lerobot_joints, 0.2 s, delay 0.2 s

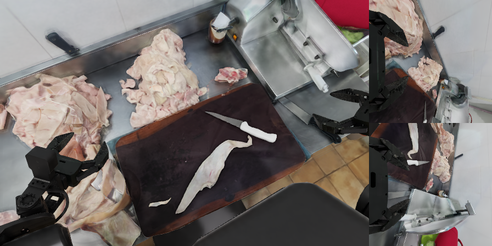R joints 34 -8 -60 -139 -4 44 73, 269 -454 186, 77 27 -58, 35 -94 2, 95. L joints 8 28 10 -133 8 51 -42, 476 213 172, 70 -53 -48, -64 -77 -7, 95. Camera 173 46 807, 32 -15 -94, -42 -91 0
{"right_j1.pos": 33.8, "right_j2.pos": -8.3, "right_j3.pos": -60.2, "right_j4.pos": -139.4, "right_j5.pos": -4.0, "right_j6.pos": 43.8, "right_j7.pos": 72.9, "right_grip.pos": 100, "left_j1.pos": 7.8, "left_j2.pos": 28.1, "left_j3.pos": 10.2, "left_j4.pos": -133.3, "left_j5.pos": 8.4, "left_j6.pos": 51.5, "left_j7.pos": -41.8, "left_grip.pos": 100}

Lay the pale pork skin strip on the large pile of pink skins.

{"right_j1.pos": 33.8, "right_j2.pos": -8.3, "right_j3.pos": -60.2, "right_j4.pos": -139.4, "right_j5.pos": -4.0, "right_j6.pos": 43.8, "right_j7.pos": 72.9, "right_grip.pos": 100, "left_j1.pos": 0.3, "left_j2.pos": 32.3, "left_j3.pos": -15.3, "left_j4.pos": -135.1, "left_j5.pos": 17.1, "left_j6.pos": 51.1, "left_j7.pos": -22.5, "left_grip.pos": 100}
